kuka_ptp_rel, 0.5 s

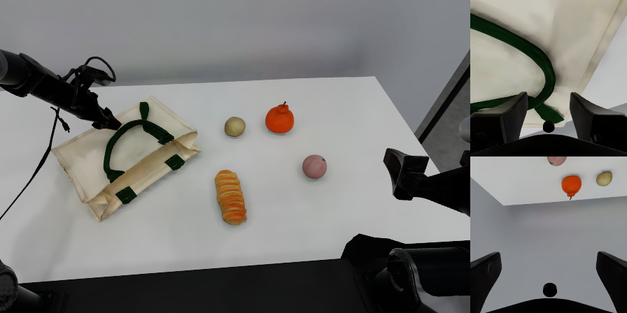R joints -7 4 -31 2 61 1, 108 -301 334, 90 -1 -44, 5 100 6, 99. L joints 4 120 -75 -39 35 79, 457 265 119, 36 -35 -87, 69 72 0, 51. Camera -119 -32 623, 65 -3 -76, -6 -100 0

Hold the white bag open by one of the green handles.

L: PTP_REL {A1 -1.14, A2 7.29, A3 -0.14, A4 -7.46, A5 -5.84, A6 7.88}
L: GRIP(49.9)
